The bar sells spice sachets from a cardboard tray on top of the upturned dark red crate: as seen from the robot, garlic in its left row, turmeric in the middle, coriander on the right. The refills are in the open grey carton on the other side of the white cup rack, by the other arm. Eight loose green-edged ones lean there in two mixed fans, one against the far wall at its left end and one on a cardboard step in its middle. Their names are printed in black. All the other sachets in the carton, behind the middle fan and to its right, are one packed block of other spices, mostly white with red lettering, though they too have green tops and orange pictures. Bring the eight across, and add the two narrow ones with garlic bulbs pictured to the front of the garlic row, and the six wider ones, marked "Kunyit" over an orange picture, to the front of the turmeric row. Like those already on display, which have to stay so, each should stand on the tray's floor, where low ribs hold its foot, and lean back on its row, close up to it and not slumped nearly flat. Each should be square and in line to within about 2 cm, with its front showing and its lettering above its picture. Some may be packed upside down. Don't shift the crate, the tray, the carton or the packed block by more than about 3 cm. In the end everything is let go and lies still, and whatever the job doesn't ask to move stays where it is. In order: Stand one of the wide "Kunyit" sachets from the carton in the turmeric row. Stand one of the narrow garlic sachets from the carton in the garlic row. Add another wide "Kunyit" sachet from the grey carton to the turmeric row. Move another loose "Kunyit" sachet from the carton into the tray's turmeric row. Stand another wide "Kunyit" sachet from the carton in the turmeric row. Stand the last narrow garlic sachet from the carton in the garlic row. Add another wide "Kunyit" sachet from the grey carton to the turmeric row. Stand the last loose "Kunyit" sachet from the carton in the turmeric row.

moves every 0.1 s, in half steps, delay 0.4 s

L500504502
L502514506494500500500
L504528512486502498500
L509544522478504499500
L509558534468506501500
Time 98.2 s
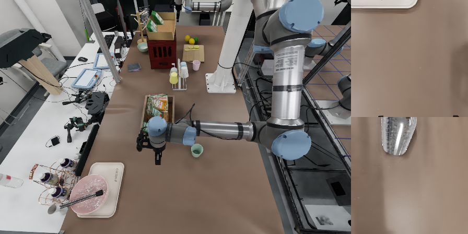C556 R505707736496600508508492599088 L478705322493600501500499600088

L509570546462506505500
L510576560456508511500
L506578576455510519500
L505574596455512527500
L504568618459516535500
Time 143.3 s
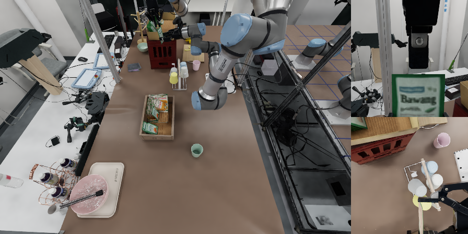C556 R470629529519598494594480471024 L472646529409530528530500596065

R504526500
R502518502
R502512502500500500475
R500508502500500500475
R500506502500500500475
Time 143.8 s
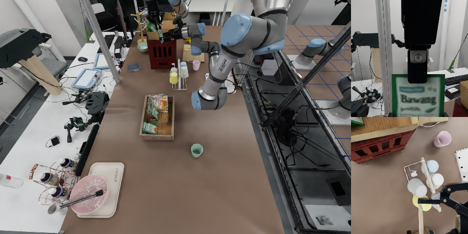C556 R471634529519598494594480472024 L472646529409530528530500596065

R500506502
R500504502500500500488
R498504502
R498504502 L500500500502500500524
R498504502 L500500500502500500524
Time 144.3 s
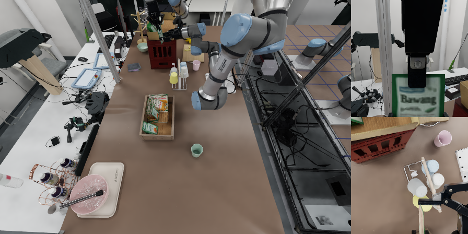C556 R471635528519598494594480472002 L472646529409530528530500596065

R498504502 L500500500502500500524
R498504502 L500500500502500500524
R496492504 L502494498500500500519
R494480504 L506486498
R492468504 L508480496
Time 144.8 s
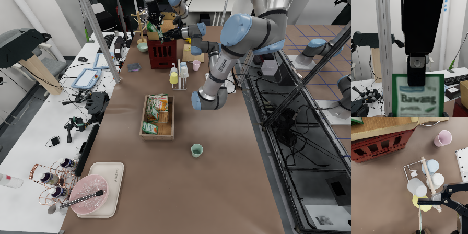C556 R471635528519598494594480472002 L472646529409530528530500596067

R490456504 L510474496
R490450502 L512470496
R492460502 L508476498
R494470500 L506484498
R496482500 L504490500
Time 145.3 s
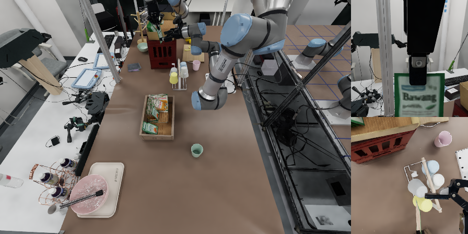C556 R470633529519598494594480472001 L472645528409530528530500596089

R498488500 L502494500
R498492500 L502496500
R500494498
R500494498
R500496498
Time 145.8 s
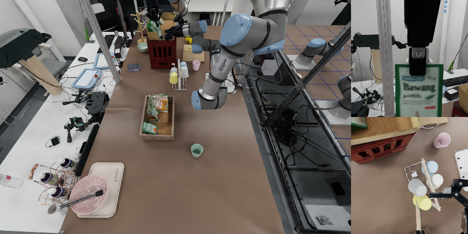C556 R469629529519598494594480472001 L473642528409530528530500596089

R500496498
R500496500
R500496500
R500496500
R500496498
R500496498
R500496498
R496498508
R487502532502496498499
R472510571502492496499
R458520615504486494499
R445528660504480492499
R440532696504476490499
R441530724502474486499
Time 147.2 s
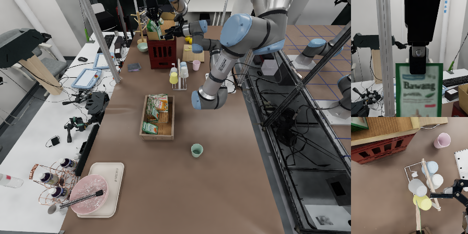C556 R469629531520598495594480473001 L473642528409530528530500596089

R448528740499472484499
R458522741497472484499
R469518733495474484499
R481512711493478484499
R490508678492482486499
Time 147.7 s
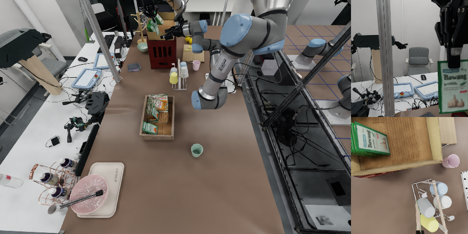C556 R461633554524597499595476482001 L473642528409530528530500596089

R494506634494486490499
R499504586494492494499
R500502550496494496499
R501502526
R500500514
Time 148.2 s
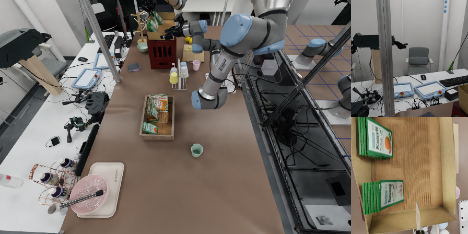C556 R456635589533594500594467495001 L473642528409530528530500596089

R500500508
R500500504
hold
hold
hold
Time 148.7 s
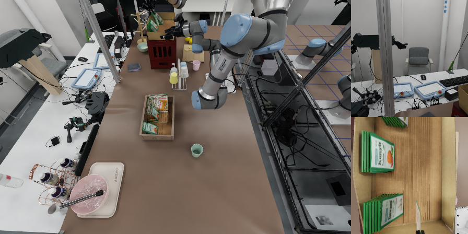C556 R456635595534594499594466498001 L473642528409530528530500596089

L498512492
L491546472500498496500
L484598438498496492500
L477656397498492486500
L473710345495490480500
L478676365497492482500
L478704323495488480500
L486650362497490484500
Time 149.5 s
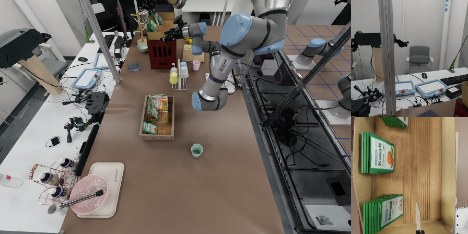C556 R456635596534594499594466498001 L472649524409532527529500596089

L488680312497488480500
L494702258495484476500
L497666294497486480500
L508678246495482478500
L508628308497486484500
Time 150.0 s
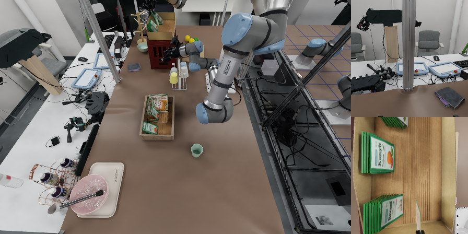C556 R456635596534594499594466498001 L469675503411540522524499597089

L518636263497482480500
L516598319498486486500
L527606277497482482500
L536604251497480482500
L531582295498484486500
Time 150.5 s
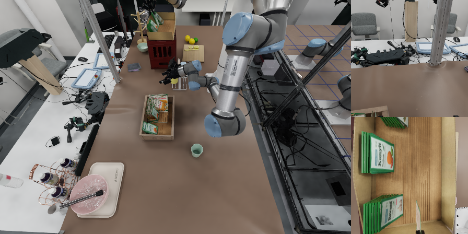C556 R456635596534594499594466498001 L469701470414550514516499599089

L537574289498482486500
L538558311498484486500
L533544343498486488500
L524528389500490492500
L516516433500494496500
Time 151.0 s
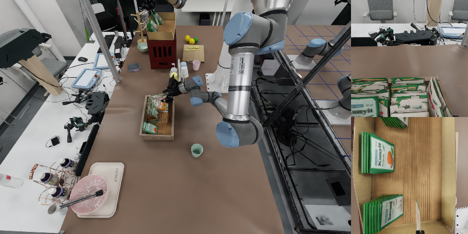C556 R456635596534594499594466498001 L473718434418558505506499600089

L509508466
L503504484
L502502492
L500502496
hold
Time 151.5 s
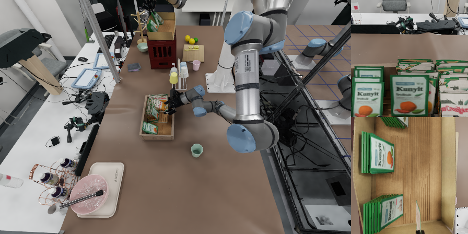C556 R456635596534594499594466498001 L477723416421561501501500600089

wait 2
R502512500 L490506498
R504524502 L480512499
R506536502 L472516499
R508546502 L464520499
R510550502 L462520499500502500500
R510550502 L460522499
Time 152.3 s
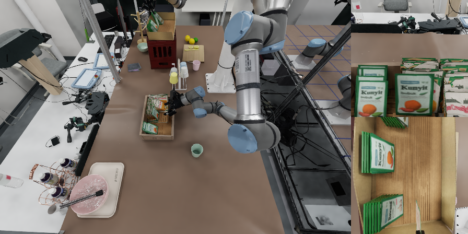C556 R456636596534594499594466498001 L476724415421561500500500600089

R510548502500502500499 L460520499
R510546502 L462520501
R508538502 L470516501
R504536500 L472516501
R502532500 L476516503
